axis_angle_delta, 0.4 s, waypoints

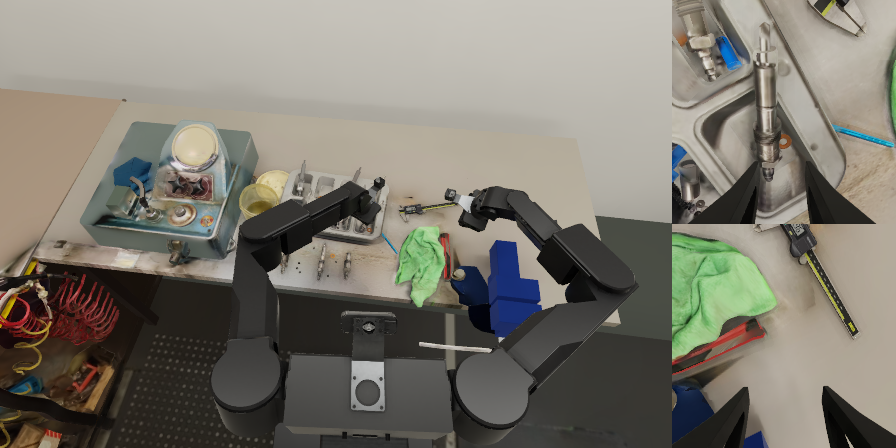R 542 -306 148, 33 15 -93, 88 -39 25, 49. L 578 -24 71, 15 -27 -95, -63 -77 12, 30. Camera -126 38 1175, 52 3 -85, 4 -100 -1

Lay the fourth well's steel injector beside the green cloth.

right position: 0.0 0.0 0.0; gripper: 5.0
left position: 1.7 0.0 -4.2; rotation: 0.40 -0.89 0.23 1.0; gripper: 3.1
